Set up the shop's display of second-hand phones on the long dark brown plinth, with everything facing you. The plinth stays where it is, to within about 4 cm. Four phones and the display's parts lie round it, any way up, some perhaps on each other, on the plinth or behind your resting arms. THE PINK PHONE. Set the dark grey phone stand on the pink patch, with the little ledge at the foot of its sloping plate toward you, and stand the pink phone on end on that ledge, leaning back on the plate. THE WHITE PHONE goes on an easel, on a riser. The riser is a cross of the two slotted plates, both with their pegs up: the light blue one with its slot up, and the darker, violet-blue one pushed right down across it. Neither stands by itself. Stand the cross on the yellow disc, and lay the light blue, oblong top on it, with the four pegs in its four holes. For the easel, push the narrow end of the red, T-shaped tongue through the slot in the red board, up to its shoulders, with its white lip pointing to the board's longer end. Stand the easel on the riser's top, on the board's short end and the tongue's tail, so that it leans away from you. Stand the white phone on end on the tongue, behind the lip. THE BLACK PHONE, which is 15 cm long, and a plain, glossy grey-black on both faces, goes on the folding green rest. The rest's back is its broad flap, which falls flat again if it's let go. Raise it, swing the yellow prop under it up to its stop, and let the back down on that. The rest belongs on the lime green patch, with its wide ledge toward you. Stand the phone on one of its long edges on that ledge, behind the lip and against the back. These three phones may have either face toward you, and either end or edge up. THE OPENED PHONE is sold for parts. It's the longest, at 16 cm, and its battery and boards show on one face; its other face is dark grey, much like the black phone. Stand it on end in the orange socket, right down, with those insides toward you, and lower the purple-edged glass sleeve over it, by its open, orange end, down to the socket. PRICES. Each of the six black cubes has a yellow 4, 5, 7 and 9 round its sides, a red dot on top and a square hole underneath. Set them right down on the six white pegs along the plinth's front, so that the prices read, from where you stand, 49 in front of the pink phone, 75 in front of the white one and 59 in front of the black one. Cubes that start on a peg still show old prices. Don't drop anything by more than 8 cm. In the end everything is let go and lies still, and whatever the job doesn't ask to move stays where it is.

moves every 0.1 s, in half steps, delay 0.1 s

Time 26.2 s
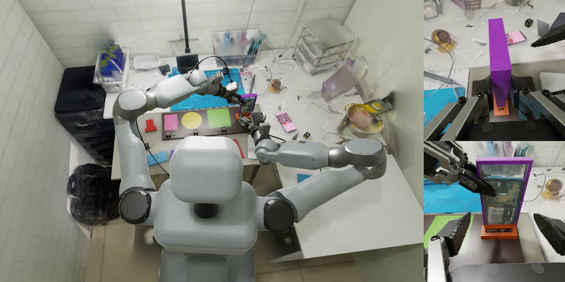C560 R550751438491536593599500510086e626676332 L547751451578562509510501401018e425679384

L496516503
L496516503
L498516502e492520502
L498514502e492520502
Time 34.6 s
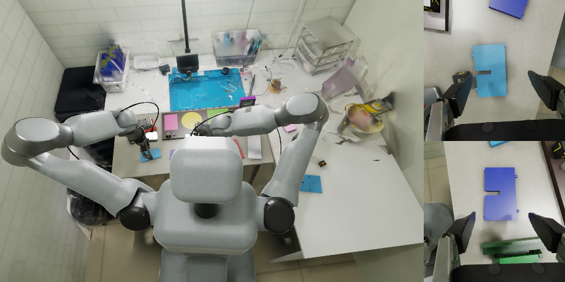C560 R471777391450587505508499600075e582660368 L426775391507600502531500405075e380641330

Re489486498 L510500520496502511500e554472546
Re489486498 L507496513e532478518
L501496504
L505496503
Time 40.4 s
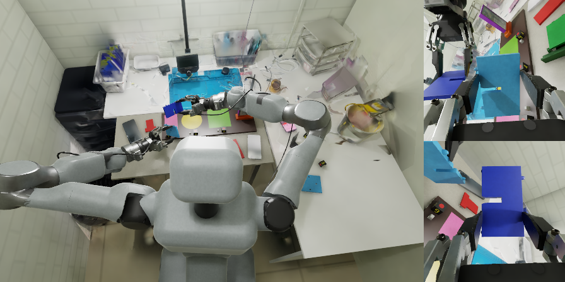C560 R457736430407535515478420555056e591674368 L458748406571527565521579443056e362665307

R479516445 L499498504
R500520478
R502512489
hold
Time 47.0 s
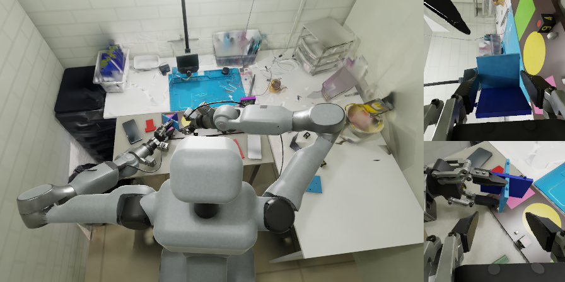C560 R466746413441573534551501586067e597667363 L456756422557510581501599486056e358704302

R494488522482514500500
R497492513490508500500e482474500
R498492509e489476496
R501496506
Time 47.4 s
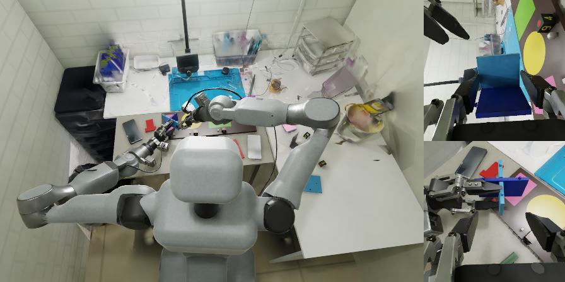C560 R465745415444577529558512580067e592662364 L456756422557511581501599486056e358704302

R498498502
R498498502
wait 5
R493508506502498502460
R487514509502498502460
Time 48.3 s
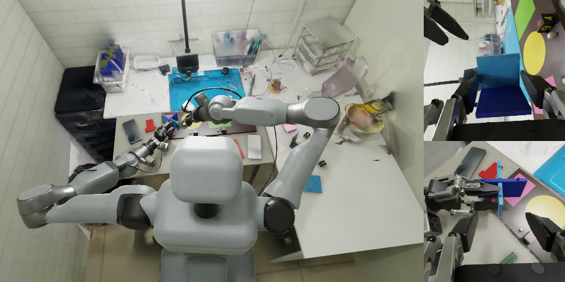C560 R465744416443577530558511581062e591661364 L456756422557511581501599486056e358704302

R485526507498500500467e473488510
R484526509498500500485e467484511
R486526513502500498495
R484526513
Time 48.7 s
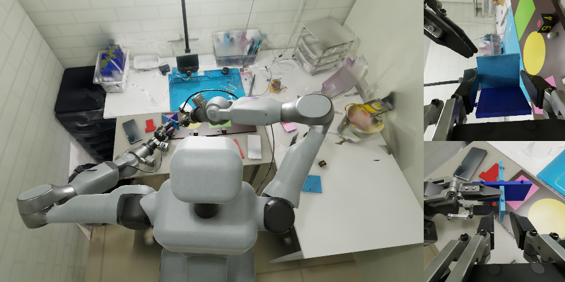C560 R461748418443576530558511581024e586660366 L456756422557511581501599486056e358704302

R485526507
R493516506e483494506
R495512505e484490503
R495510505
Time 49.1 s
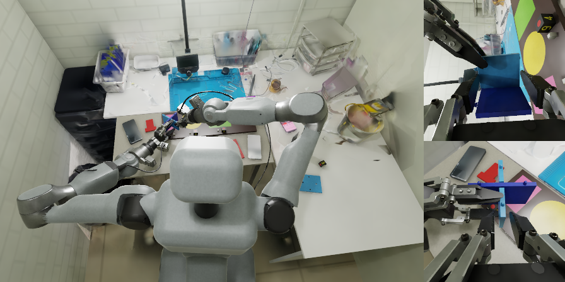C560 R458752419443576530558511581024e582660368 L456756422557511581501599486056e358704302

R493512504
R491514504
R493516504
R493516504
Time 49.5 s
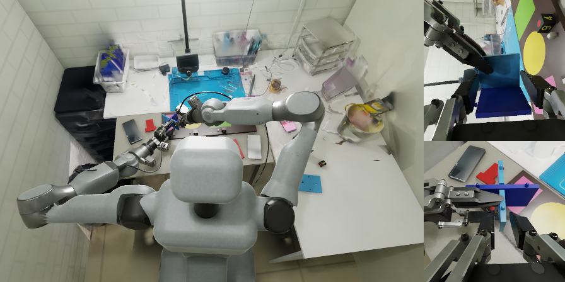C560 R457754420443576530558511581024e580660369 L456756422557511581501599486056e358704302

R496510501
R500506500
hold
hold
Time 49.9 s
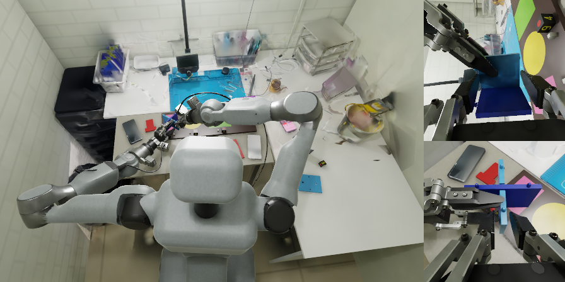C560 R456755420443576530558511581024e579661370 L456756422557511581501599486056e358704302

hold
hold
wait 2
R500500500500500500476
R500500500500500500476
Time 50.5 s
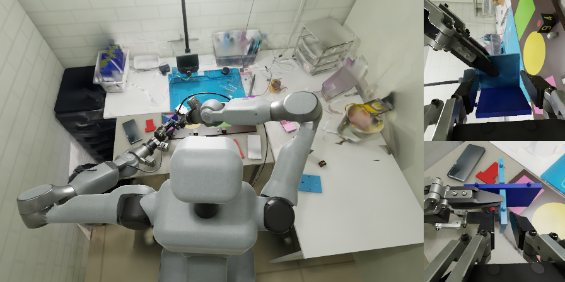C560 R456756420443577530558511581019e579661370 L456756422557511581501599486056e358704302

R500500500500500500487
R500500500500500500494
R500500500500500500494
R500500500500500500494
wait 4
L500500500500500500514
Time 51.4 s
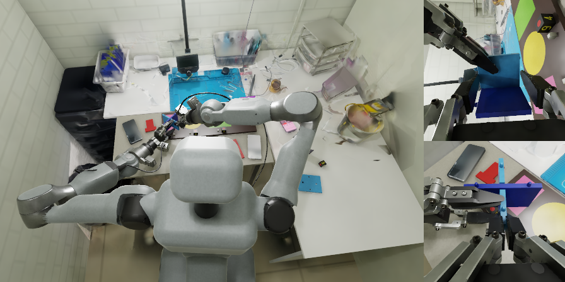C560 R456756420443577530558511581007e579661370 L456756422557511581501599486056e358704302

L500500500500500500514
L500500500500500500512
hold
hold
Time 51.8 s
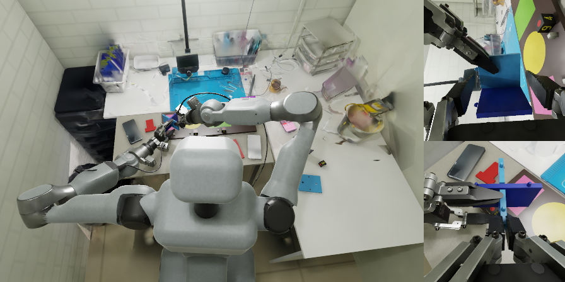C560 R456756420443577530558511581007e579661370 L456756422557511581501599486069e358703302

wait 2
L489498484
L477496468
L468502451
L466502442
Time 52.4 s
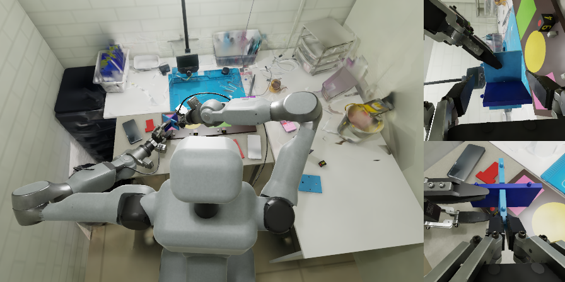C560 R456756420443577530558511581007e579661370 L452754419557509581502599488069e358695304

R513506514502488502494 L466506444
R524510528504478501494 L469506449
R552524557504468501494 L482508471
R563528567507456505494 L496508489
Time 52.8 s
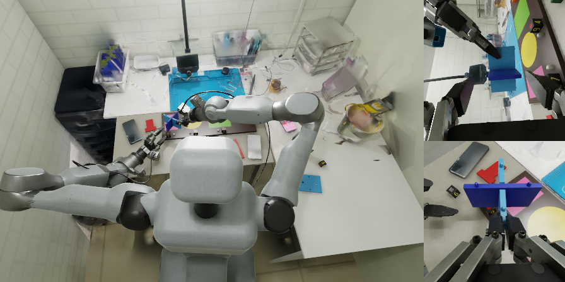C560 R459757423438575523545509589007e581663370 L446753409557510581501599488069e359677308

R580534590509456504494 L499504496
R580536592511452504494
R576534593511454504494
R573534589511456504494
